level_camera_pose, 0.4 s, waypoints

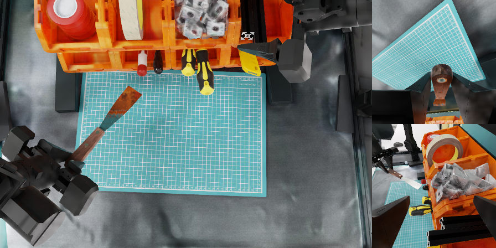R 100 455 243, -83 54 14, 15 -2 99, 86. L -204 645 46, 32 91 25, -79 12 60, 22. Camera 789, 1 98 18, 100 -1 0
R525614311417554514515498599086 L449661262532591525421512560022

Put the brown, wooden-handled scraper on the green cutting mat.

L456681265541588523445503584000
